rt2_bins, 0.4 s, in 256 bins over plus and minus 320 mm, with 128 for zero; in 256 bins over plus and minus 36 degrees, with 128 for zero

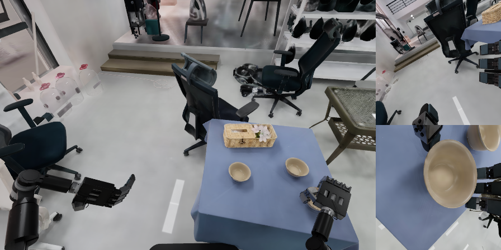R 418 -589 52, 5 0 -100, -17 99 -1, 76, tips -107 -44 143, -141 -149 130, -114 -168 132, -79 -174 130. L 467 418 142, 89 30 -35, 30 -95 -6, 114, tips -112 41 144, -161 174 130, -136 197 129, -109 216 121. Base. Camera 44 -1 933, 71 2 -70, -1 -100 -3

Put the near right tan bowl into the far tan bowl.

0 129 129 141 128 129 129 88 128 128 128 128 128 128 128 128 128 128 128 128 128 128 128 128 128 128 0 128 128 128 128 128 128 128 128 128 128 128 128 128 128 128
